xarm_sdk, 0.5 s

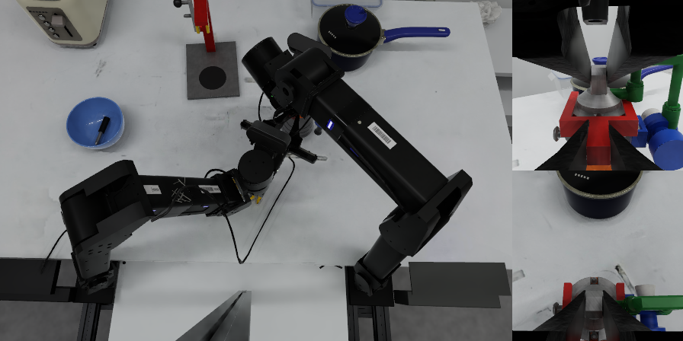R 370 -142 171, 57 -31 -76, -48 -88 1, 14. L 326 -118 139, 88 -47 0, -47 -88 1, 14. Camera -10 -33 769, 31 -1 -95, 1 -100 1
right.set_servo_cartesian([370.4, -141.9, 170.7, 179.5, -40.5, -28.1])
right.set_gripper_position(135)
left.set_servo_cartesian([326.4, -118.3, 139.4, 96.2, -89.5, 55.6])
left.set_gripper_position(134)

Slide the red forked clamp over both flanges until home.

right.set_servo_cartesian([368.7, -140.7, 169.2, 179.4, -40.0, -27.8])
right.set_gripper_position(0)
left.set_servo_cartesian([333.1, -121.5, 139.4, 85.1, -89.4, 66.9])
left.set_gripper_position(0)
